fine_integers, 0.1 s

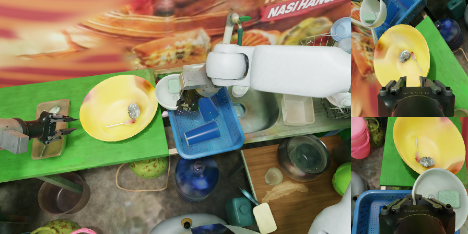R 479 1 310, 16 38 -91, 98 7 20, 7. L 457 340 336, 38 -49 -78, -74 34 -58, 30. Camera 103 66 1034, 43 -7 -90, -15 -99 0
47929,133,30972,-19619,-22000,-5962,711,45749,33960,33592,-14378,24960,-9922,3001

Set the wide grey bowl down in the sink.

49564,-9636,30657,-22500,-20121,-5833,0,45728,33933,33574,-14378,24956,-9922,3060
